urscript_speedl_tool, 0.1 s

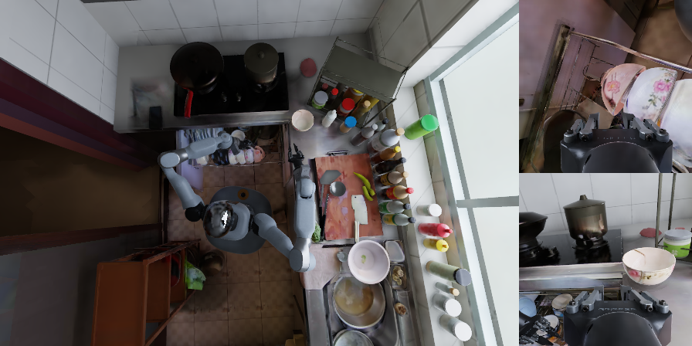R 174 1258 400, -18 39 91, 98 11 14, 27. L -74 1574 490, 54 83 12, -74 54 -40, 37. Camera 1366, -1 98 18, 100 1 0

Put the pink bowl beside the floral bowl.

speedl(in_tool([0.000, 0.000, 0.000, 0.00, 0.00, 0.00]), a=5) # right
rq_move(185) # right
speedl(in_tool([0.013, 0.008, 0.023, -0.02, 0.02, 0.00]), a=5) # left
rq_move(164) # left
